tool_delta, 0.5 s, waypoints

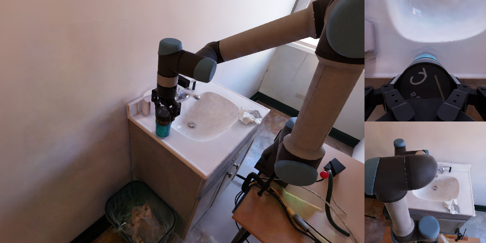R -11 519 629, 0 100 1, 75 1 -66, 72. Camera 626, 8 65 75, 99 -12 0

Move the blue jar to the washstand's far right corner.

R503500486499500500460
